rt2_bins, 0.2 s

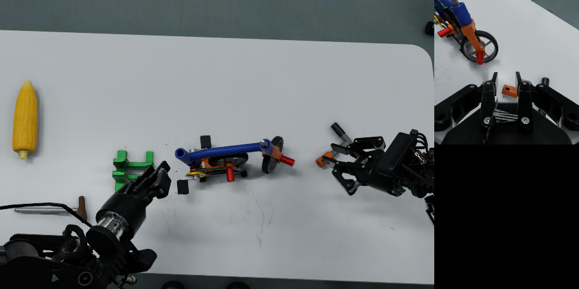R 439 -269 84, 46 64 -61, 80 -60 -3, 32. L 386 93 146, 75 -35 -55, -8 79 -61, 36. Camera 158 -27 1044, 30 0 -95, 1 -100 0

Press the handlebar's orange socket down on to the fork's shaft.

0 129 110 121 120 138 116 162 128 128 128 128 128 128 148
